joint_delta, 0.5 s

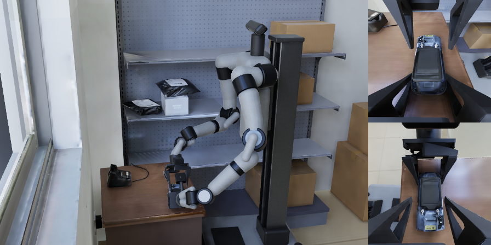R joints 13 6 -38 -103 -54 26 -69, 347 139 55, -4 62 -78, 100 5 -1, 71. L joints 1 41 -17 -67 4 -35 -68, 347 196 13, 5 -84 -54, -100 -6 0, 67. Camera 494 1736 935, -10 -93 -34, -99 11 0

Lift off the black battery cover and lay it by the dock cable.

R506496509501492490494501 L500503496496502507497459
